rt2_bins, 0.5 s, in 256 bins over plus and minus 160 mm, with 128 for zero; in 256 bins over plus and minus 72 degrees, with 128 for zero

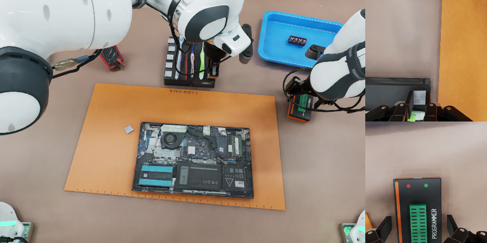R 401 -389 18, -1 0 -100, -32 -95 0, 85. L 487 -82 57, 0 0 -100, -100 5 0, 21. Camera -8 8 709, 43 1 -90, 2 -100 0

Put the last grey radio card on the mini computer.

0 128 128 128 128 128 128 11 128 128 140 128 128 128 149
